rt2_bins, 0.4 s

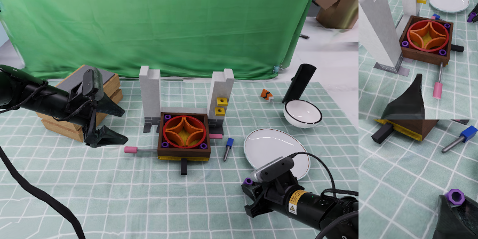R 257 -159 22, 61 37 -70, 52 -86 -1, 19. L 350 161 133, 19 -75 -64, -97 -24 0, 83. Camera 12 29 517, 69 -2 -73, 1 -100 3

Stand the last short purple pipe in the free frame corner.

0 128 128 128 128 128 128 162 128 128 128 128 128 128 42
